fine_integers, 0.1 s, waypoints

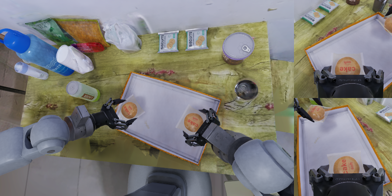R 343 -180 79, 33 47 -82, 81 -58 -1, 90. L 381 49 84, 35 -47 -81, -80 -61 1, 85. Camera 310 -203 719, 17 28 -94, 5 -96 -28
34269,-18003,7933,-24474,-12506,-7727,8972,38100,4928,8378,24606,-12119,7906,8539

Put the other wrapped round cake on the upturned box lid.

36243,-17408,4433,-23804,-13531,-7544,8786,43262,1671,4378,24852,-11997,7888,8346
